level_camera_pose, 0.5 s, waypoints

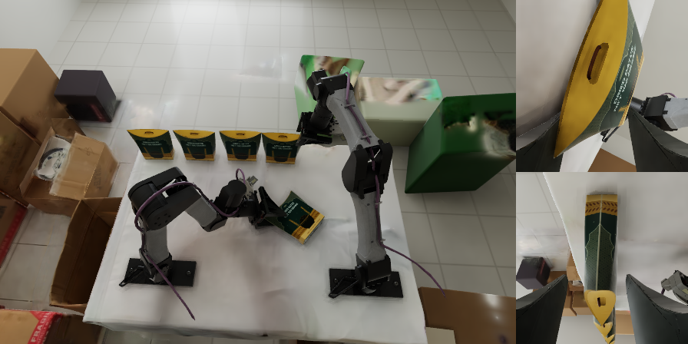R 138 821 627, -13 99 4, -11 2 -99, 56. L 59 926 381, 88 42 20, 40 -91 14, 56. Camera 959, -1 86 51, 100 1 0
R534705407487599504489502401056 L515731345588542520540409514056

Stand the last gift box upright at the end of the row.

R568696405490599512460507408064 L515728347591533524531406511036
